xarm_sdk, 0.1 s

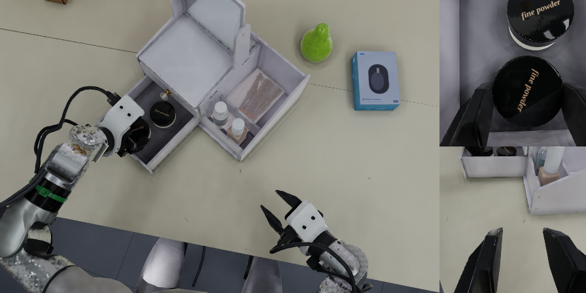R 232 -59 107, 46 78 -43, 86 -51 -1, 35. L 304 238 34, 48 -27 -83, -48 -88 1, 51. Camera 141 14 853, 21 6 -98, 28 -96 0
right.set_servo_cartesian([232.0, -59.0, 106.7, -178.9, -64.8, 58.6])
right.set_gripper_position(372)
left.set_servo_cartesian([303.9, 237.8, 33.8, 179.6, -33.4, -28.7])
left.set_gripper_position(548)

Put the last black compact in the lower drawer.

right.set_servo_cartesian([231.9, -58.9, 106.5, -178.8, -64.7, 58.6])
right.set_gripper_position(385)
left.set_servo_cartesian([307.4, 238.8, 36.6, 180.0, -34.1, -28.5])
left.set_gripper_position(116)
